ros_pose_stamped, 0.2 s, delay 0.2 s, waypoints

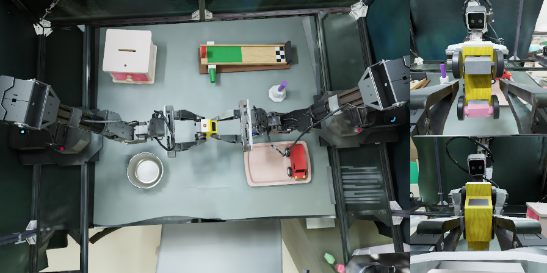R -38 -10 179, -1 100 1, 100 1 1, 36. L -38 21 172, -2 -100 0, -100 2 -1, 58. Camera -213 25 1029, 18 -1 -98, -6 -100 0
right_pose: {position: {x: -0.0376, y: -0.0103, z: 0.1791}, orientation: {x: -0.494, y: -0.501, z: -0.503, w: 0.502}}
right_gripper: {position: 0.0357}
left_pose: {position: {x: -0.0383, y: 0.0211, z: 0.1725}, orientation: {x: 0.492, y: -0.506, z: 0.500, w: 0.502}}
left_gripper: {position: 0.0577}

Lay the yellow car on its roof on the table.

right_pose: {position: {x: -0.0376, y: -0.0109, z: 0.1785}, orientation: {x: -0.494, y: -0.503, z: -0.502, w: 0.501}}
right_gripper: {position: 0.0000}
left_pose: {position: {x: -0.0360, y: 0.0197, z: 0.1739}, orientation: {x: 0.493, y: -0.503, z: 0.500, w: 0.503}}
left_gripper: {position: 0.0000}
